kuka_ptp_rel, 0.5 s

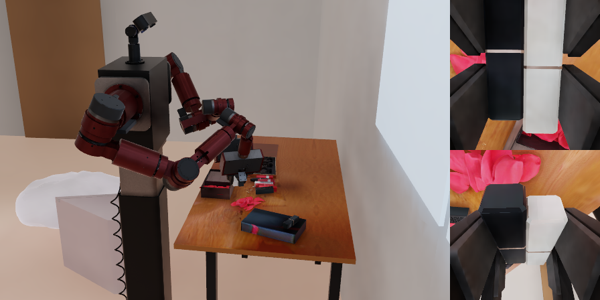R joints 153 -106 43 58 63 -94 -51, 389 -53 118, -17 47 -87, -94 -34 0, 40. L joints -122 -122 153 -73 -16 99 -4, 375 -16 115, 9 -24 -97, -94 -34 0, 40. Camera 523 -1775 867, -10 93 -34, 99 11 0

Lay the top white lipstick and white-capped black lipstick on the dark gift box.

R: GRIP(31.2)
L: GRIP(52.8)
